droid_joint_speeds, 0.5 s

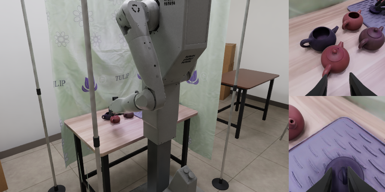R joints -10 -18 19 47 2 8 38, 573 -200 34, 52 61 -60, 76 -65 0, 22. L joints -31 0 -1 -96 -15 4 24, 365 121 123, 75 -40 -53, -47 -88 0, 30. Torso joints -52. Base. Camera -937 842 793, 75 -57 -34, -61 -80 0

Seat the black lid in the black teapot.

[-0.01, 0.00, 0.00, 0.00, 0.00, -0.01, 0.00, 1.00, 0.00, 0.00, 0.00, 0.00, 0.00, 0.00, 0.00, 0.65, 0.000, 0.000, 0.000, 0.000]
